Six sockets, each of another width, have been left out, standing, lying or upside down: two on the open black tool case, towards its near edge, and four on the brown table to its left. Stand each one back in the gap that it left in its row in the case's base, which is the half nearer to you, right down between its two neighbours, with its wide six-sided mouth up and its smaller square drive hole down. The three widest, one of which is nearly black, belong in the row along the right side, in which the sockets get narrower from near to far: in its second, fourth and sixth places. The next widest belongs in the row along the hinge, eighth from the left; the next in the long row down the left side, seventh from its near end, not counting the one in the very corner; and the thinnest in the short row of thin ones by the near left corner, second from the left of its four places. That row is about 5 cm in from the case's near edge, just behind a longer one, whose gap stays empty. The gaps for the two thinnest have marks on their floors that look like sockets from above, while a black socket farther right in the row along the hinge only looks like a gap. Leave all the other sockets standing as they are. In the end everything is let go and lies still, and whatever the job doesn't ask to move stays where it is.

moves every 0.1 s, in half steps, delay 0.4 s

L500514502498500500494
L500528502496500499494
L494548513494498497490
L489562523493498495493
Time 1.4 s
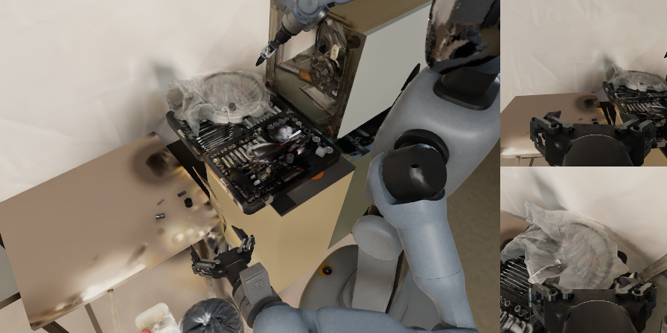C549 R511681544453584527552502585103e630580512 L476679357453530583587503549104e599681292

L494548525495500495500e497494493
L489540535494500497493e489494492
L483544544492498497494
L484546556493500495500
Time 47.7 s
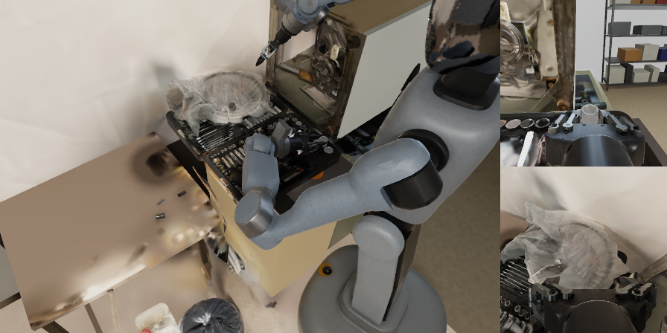C549 R511681544453584527552502585103e630580512 L571730486582534546548503412033e508683363

L499526494
L499526494
L499526494
L499526494
L499526494
L499526494
L499526494
L499514494
L499502494
L499490494
L499478496
L498484498
L500490500
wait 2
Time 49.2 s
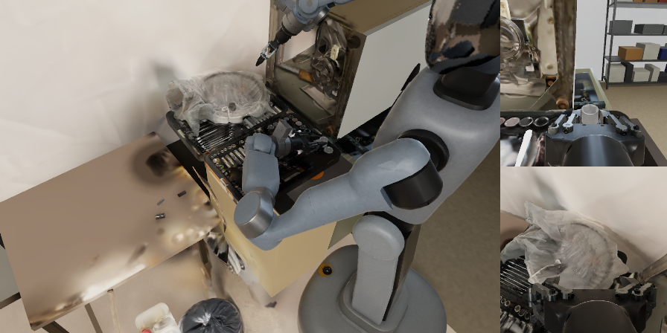C549 R511681544453584527552502585103e630580512 L571729485581536546549501413033e507682363

L498502498
L497504495
L498512498
L500516498
L500522498
L500522498
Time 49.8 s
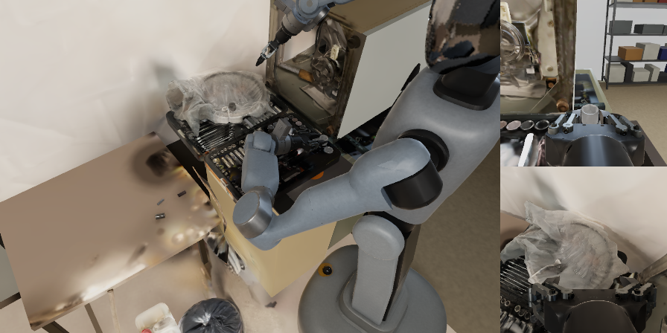C549 R511681544453584527552502585103e630580512 L571727485581536546549501413033e507682362

L500518498
L500518498
L501524496
L501528496
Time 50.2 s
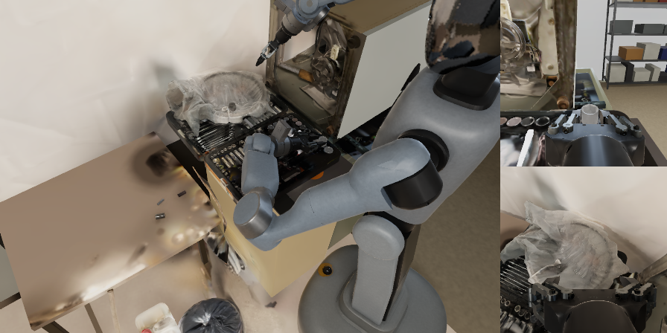C549 R511681544453584527552502585103e630580512 L570730486581535546549502413033e507682362

L499530494
L497528493
L497528492
L497528492
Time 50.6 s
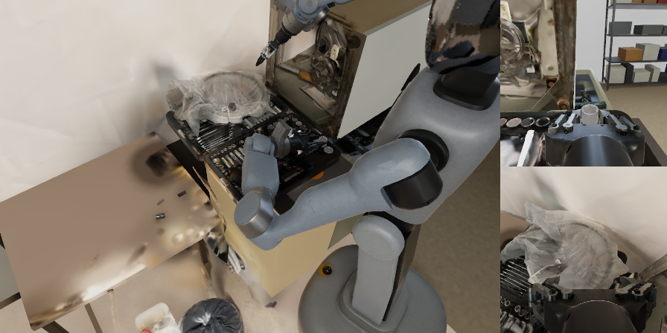C549 R511681544453584527552502585103e630580512 L571730486582534547549503413033e508683363

L497528492
L497528492
L497528492
L497528492
L497528492
L497528492
L497526492
L497526492
L497528492
L497528492
L497514492
L497502492
L497490492
L497480495
L498484500
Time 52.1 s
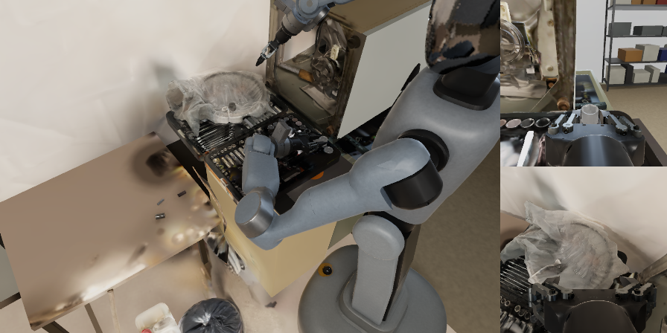C549 R511681544453584527552502585103e630580512 L571730486582534547549503413033e508683363

L502490502
L500500500
hold
L500502500494500511490
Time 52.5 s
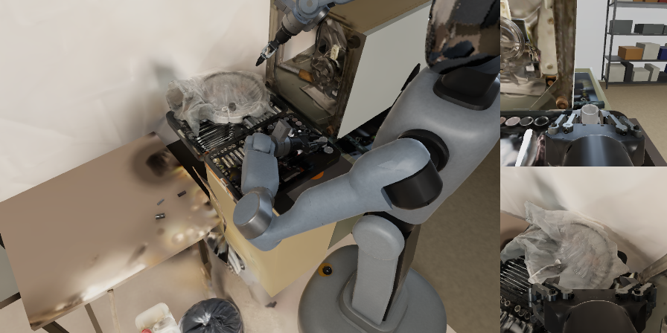C549 R511681544453584527552502585103e630580512 L570728485581536546549501413033e507682362

L502502500489500521490
L506496501488502525490
L506500499488502525490
L506506499494502515490
L506506499
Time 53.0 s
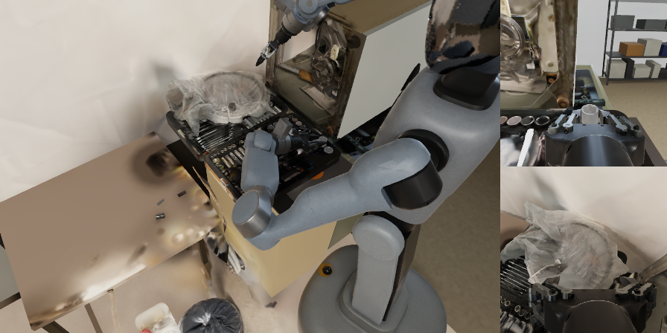C549 R511681544453584527552502585103e630580512 L570728486578544545550501413033e505680363

L504512499
L504510501
L506510503
L504510503
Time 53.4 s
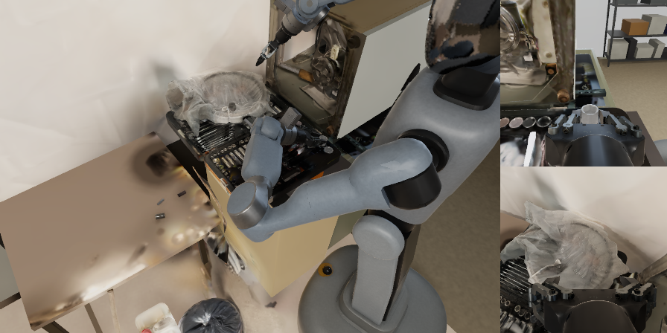C549 R511681544453584527552502585103e630580512 L571729485573554542549502413033e503676365

L502510502500500498490
L502510500503500494490
L502508500
L498508500
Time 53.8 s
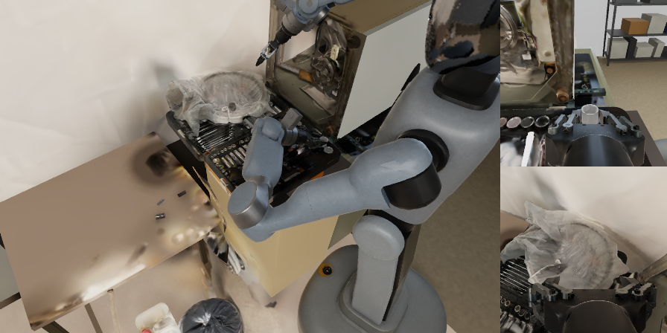C549 R511681544453584527552502585103e630580512 L571730486573554542549502413033e503677365

hold
hold
hold
L500502500503500492490
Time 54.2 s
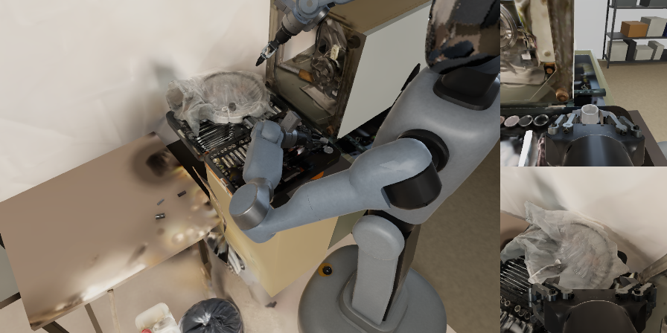C549 R511681544453584527552502585103e630580512 L571731486574552542549502413033e504678365

L498506498508500485490
L495514495509498483490
L492516497506498485490
L492514499506500489490
L494514499503500490490
L498508500501498494490
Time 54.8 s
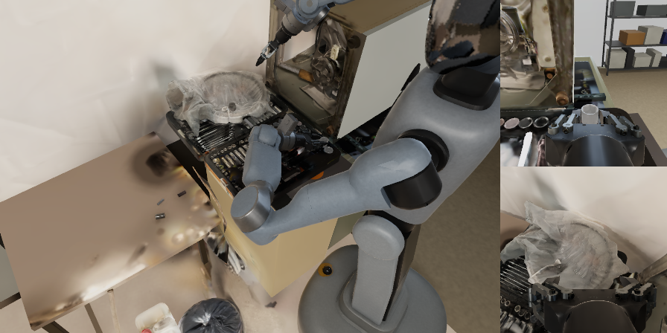C549 R511681544453584527552502585103e630580512 L572731486578543544548502413033e506680364

L498506500
hold
hold
hold
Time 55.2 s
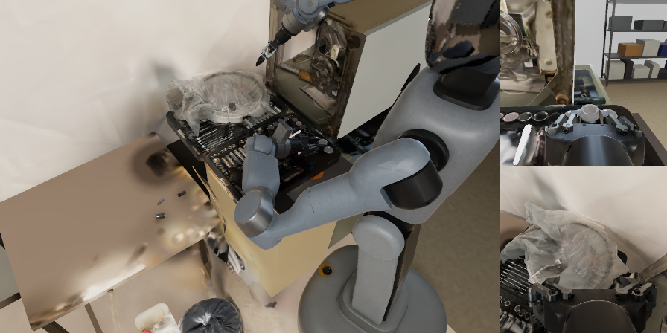C549 R511681544453584527552502585103e630580512 L571733486581537546548502413033e507683364

L500500500500500500514
L500500500500500500506
L500500500500500500505
hold
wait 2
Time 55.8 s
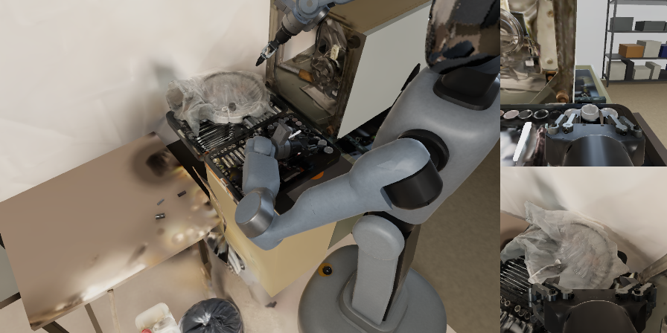C549 R511681544453584527552502585103e630580512 L571733486581536546549501413040e508683363

L500482498497500504500
L498460498497500506500
L477430495494500515500
L455414489488498525500
L441422487490498525500
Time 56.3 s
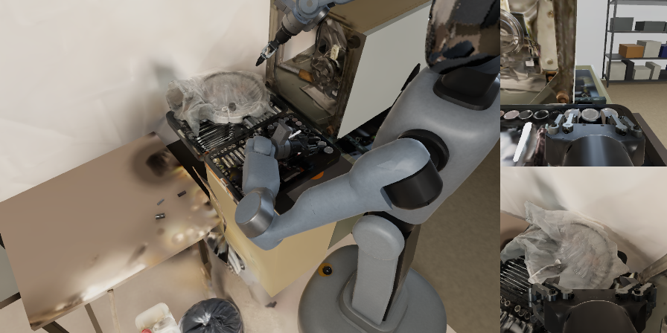C549 R511681544453584527552502585103e630580512 L571733485580538546549500413039e506681363

L443444486493498521500e476460486
L440464481491498521500e482468487
L463474491494498511500
L459478492496498512500
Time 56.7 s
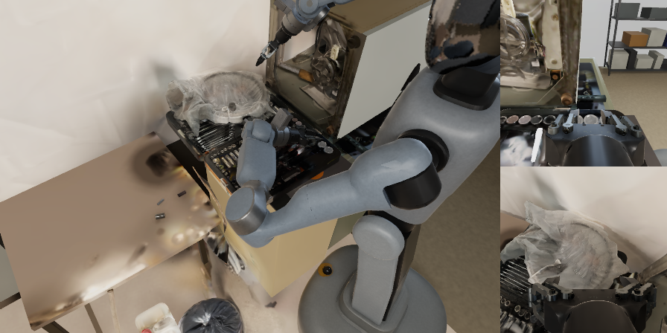C549 R511681544453584527552502585103e630580512 L563719484574551544551501414039e501674360

L444486482491498517500
L426478483489498521500
L457484492494500513500
L457492490494498513500
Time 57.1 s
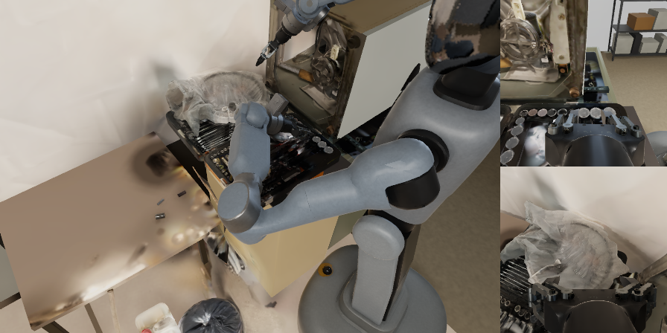C549 R511681544453584527552502585103e630580512 L554714481568560542552501414039e497667358

L440496481489496517500
L424488481489496521500
L453492489494498511500
L453498489492498511500
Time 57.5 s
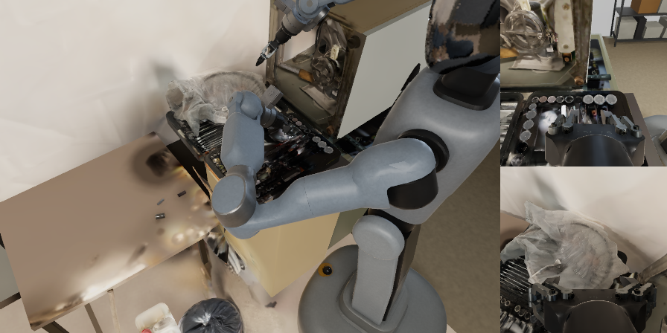C549 R511681544453584527552502585103e630580512 L543712478560570539552502415039e494660358

L438502483489498517500
L422496482489496521500
L451498489494498511500e488456500
L451502489492498511500e490456501
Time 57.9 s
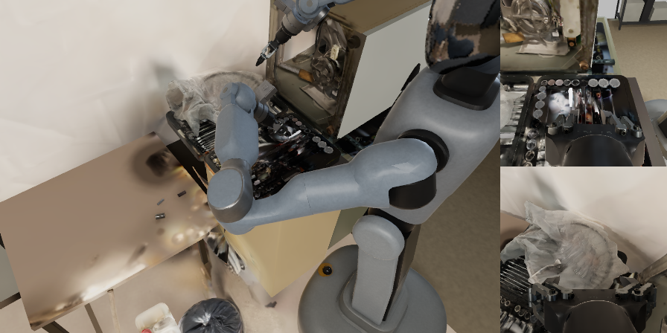C549 R511681544453584527552502585103e630580512 L533710475553577536553503415039e492654357

L434506482489498519500
L420502482489496521500
L453502489492498511500
L451506487492496511495
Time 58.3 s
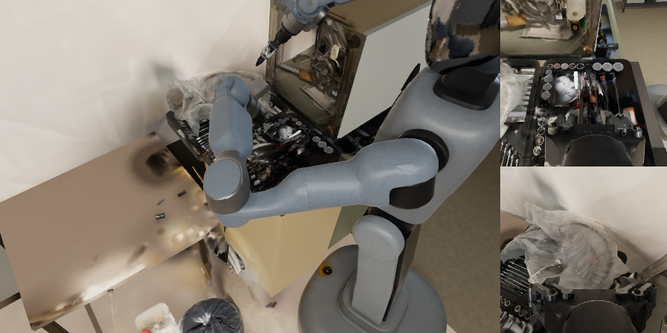C549 R511681544453584527552502585103e630580512 L522710471544585531554503416039e490647357

L438510483489498517495e495454505
L424508481489496521500e495446509
L422510482489496521500
L424514481489498521500
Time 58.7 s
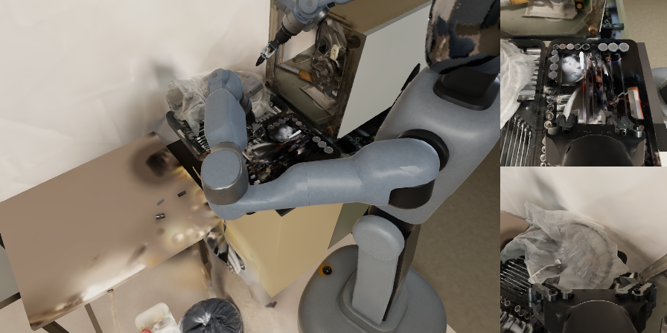C549 R511681544453584527552502585103e630580512 L510711468534590526555504416038e489640358

L426516479487498518500
L426518481487496518500
L426522481489496521500e499464518
L428522479489498521500e501464520
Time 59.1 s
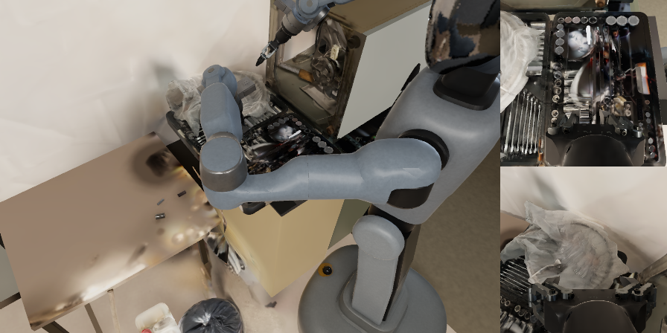C549 R511681544453584527552502585103e630580512 L495714464520596519556505417035e488633360

L426522479487498520500
L428528481487498518500
L430530480487498518500
L430534480487496518500
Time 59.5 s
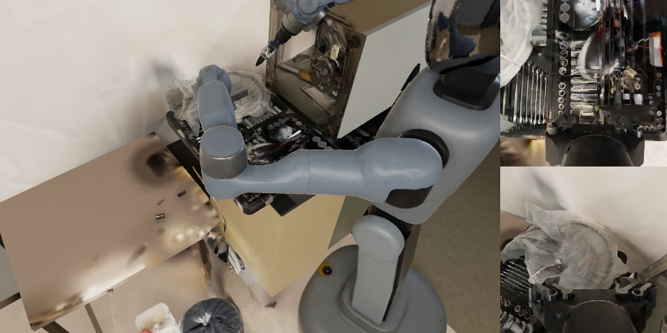C549 R511681544453584527552502585103e630580512 L481718460507599511556505418035e488629364

L434536482487496518500
L434538482487498520500e505492533
L462526486492498511500e505486523
L461526488492498511500
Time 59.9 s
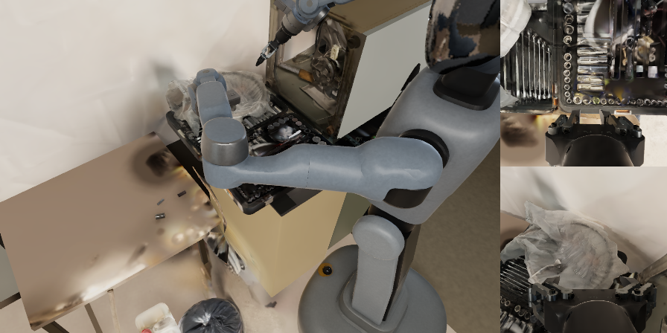C549 R511681544453584527552502585103e630580512 L469723457495600503556505418035e488627368

L445534488491498517500
L442550481487498520500
L466534485490498511500
L469534489492498511500
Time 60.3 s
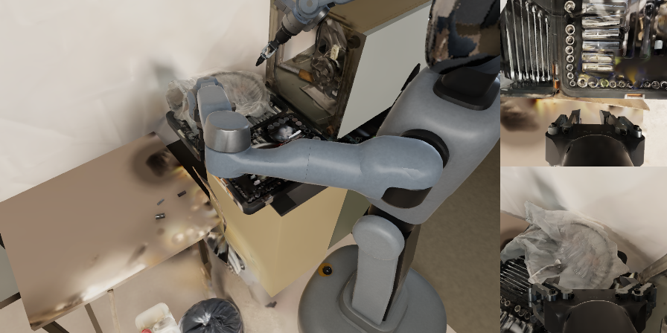C549 R511681544453584527552502585103e630580512 L460730454485599496557505418035e489627373

L459546490489498517500
L460560484487498518500
L473540488492498511500
L475528488495496509500
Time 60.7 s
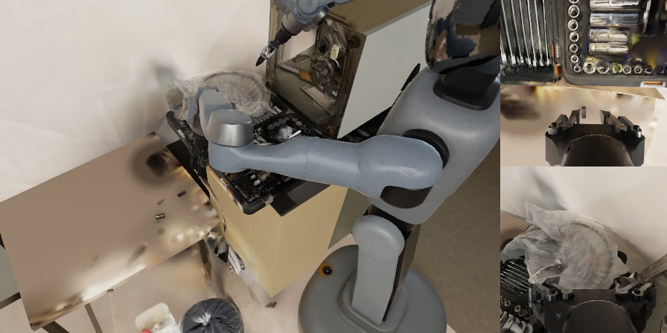C549 R511681544453584527552502585103e630580512 L450738452474596490557507418035e491630380

L477528493492498511500
L487534494493500509500
L489528494495498507500
L483518493495498505500
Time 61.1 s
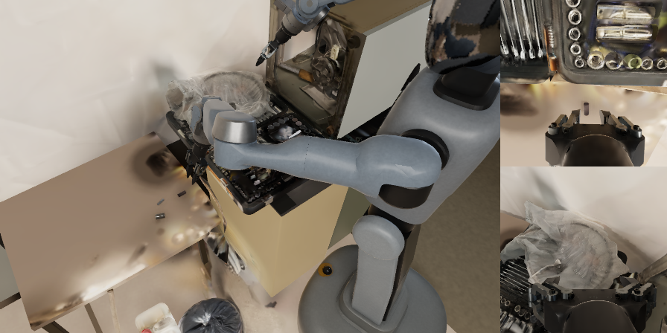C549 R511681544453584527552502585103e630580512 L444746450465592484557507418035e493635385

L486516496497500506500
L490512497497500506500
L493512495
L492512497497498504500
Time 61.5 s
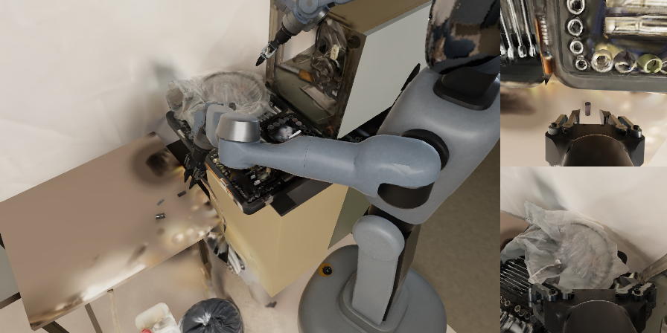C549 R511681544453584527552502585103e630580512 L442752449461590480557506418035e495639389

L490510497
L492510497497500504500
L492504497
L496502497
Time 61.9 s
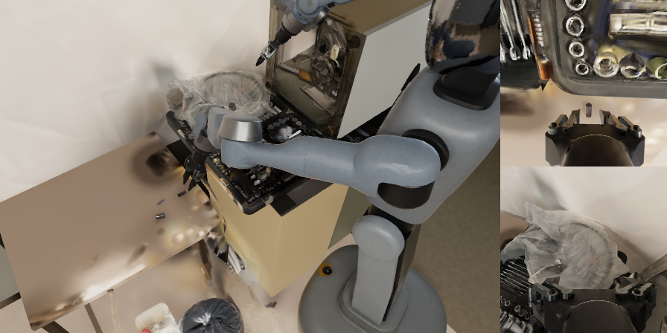C549 R511681544453584527552502585103e630580512 L441755449459588478557507418035e496641391

L496500499
hold
hold
hold
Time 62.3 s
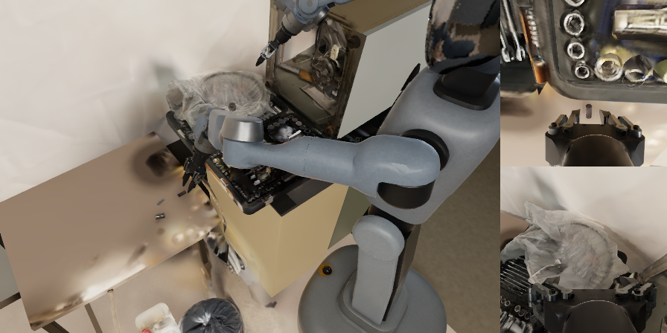C549 R511681544453584527552502585103e630580512 L441756449458588477557506418035e497642392

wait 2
L496510497
L492520497500502500500
L493524495498502500491
L493520495500500500491
L494512499500500500490
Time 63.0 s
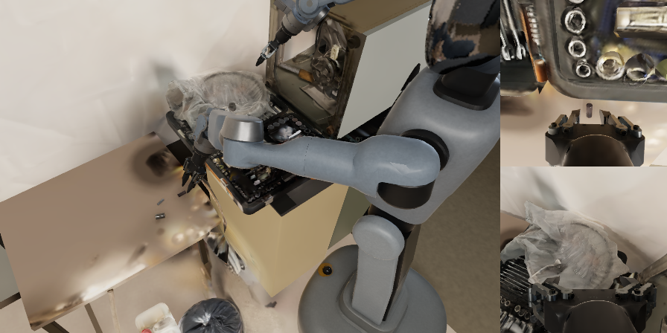C549 R511681544453584527552502585103e630580512 L440757449457587477557507418035e497643393

L496510497500500500495
L498504500500500500474
L500502500500500498476
L500500500500500500486
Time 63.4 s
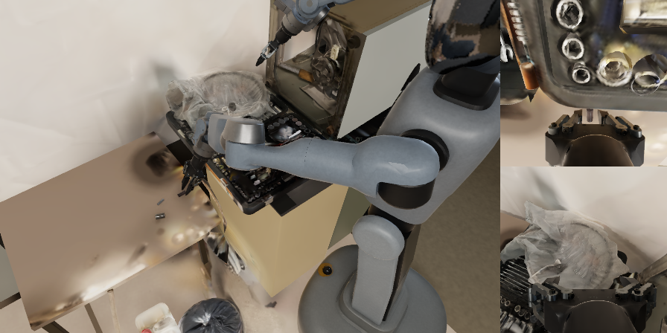C549 R511681544453584527552502585103e630580512 L438761448457587477556506418026e498645393

L500500500500500500488
L502500500500500500488
L502500500500500498488
L502494502
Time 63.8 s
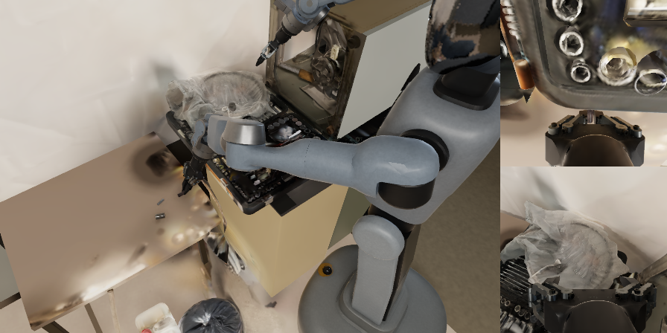C549 R511681544453584527552502585103e630580512 L438761448457587477556507418012e498646393

L500488502
L500480502e492496487
L500472502e490492482
L502484500
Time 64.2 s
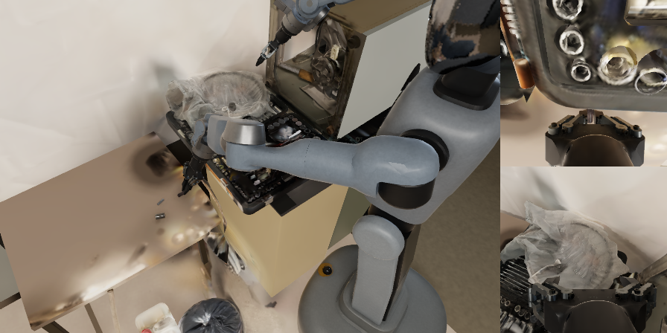C549 R511681544453584527552502585103e630580512 L438761447457587477556506418012e498646393

L502494502
hold
L498496502
hold
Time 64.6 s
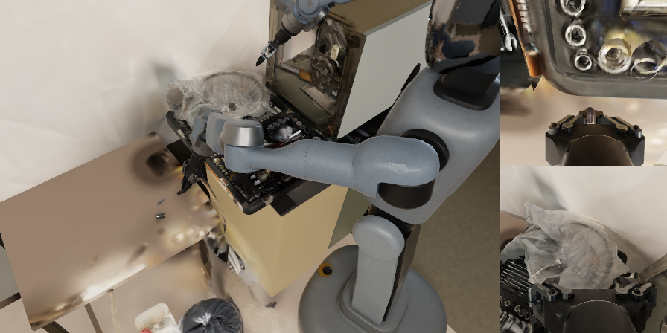C549 R511681544453584527552502585103e630580512 L438758447457588477556506418012e497645392

hold
hold
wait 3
L500496500502498498490
L500492500503496496490
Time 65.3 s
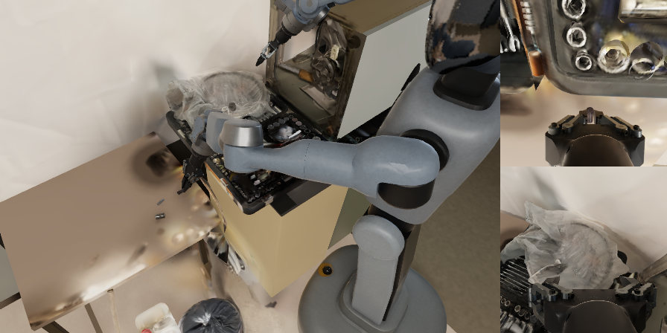C549 R511681544453584527552502585103e630580512 L438757448457588477556506418012e497645391

L500488500505494495490
L502488500505492493490
L502478498510486487490
L504470501513482484490
L500458500517478482490
L506456501521476479490
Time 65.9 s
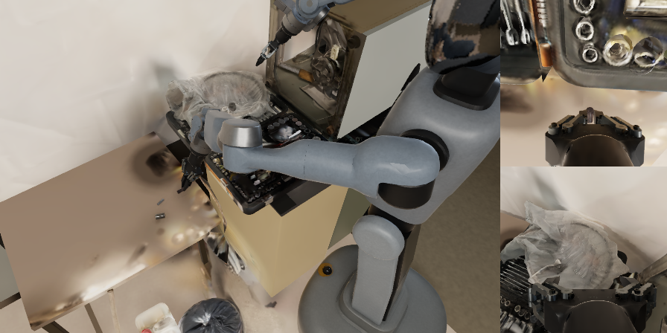C549 R511681544453584527552502585103e630580512 L438755447461590478560506420012e496643389

L508456499523474479490
L512456500523474481490
L520460503523476481490
L524460502523476481490
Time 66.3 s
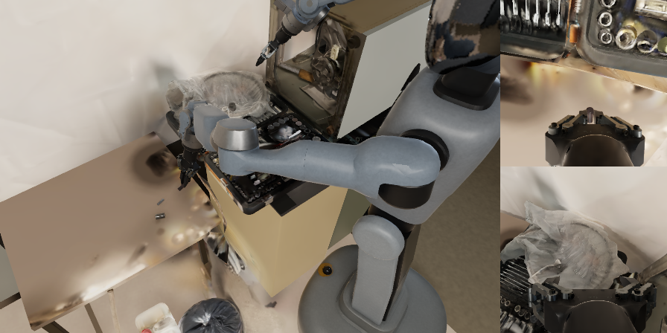C549 R511681544453584527552502585103e630580512 L440749448474595483571506429012e494641385

L526462500525476483490
L530464500526476486490
L534466501526476486490
L540472500526478486490
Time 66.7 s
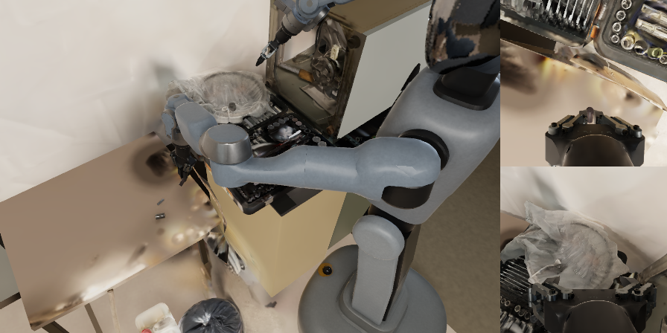C549 R511681544453584527552502585103e630580512 L443740447492600497585506447012e490638372

L544476500528478488490
L547478499528478488490
L553482500528478490490
L547482495527478494490
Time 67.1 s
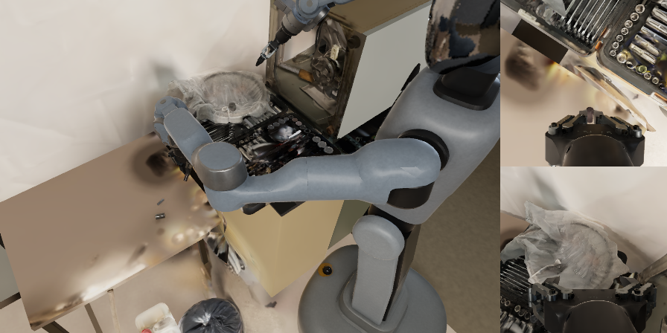C549 R511681544453584527552502585103e630580512 L447733447499599513593505463012e488637358

L550484489527480494490
L556490492527480494490
L559494497529478496490
L563494499531478496490
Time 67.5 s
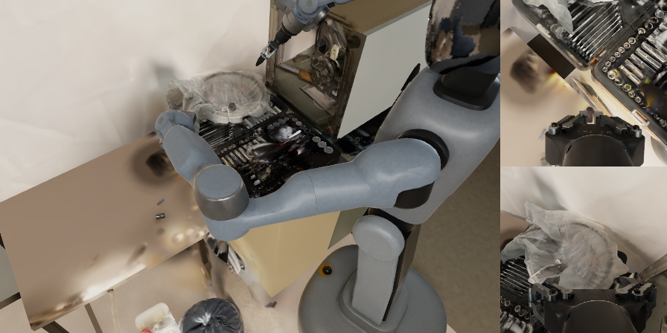C549 R511681544453584527552502585103e630580512 L455727447502593537599505484012e491636339

L563498495531480496490e535502426
L563500497531480498490e534494436
L561504495528478502490
L563508495528478502490
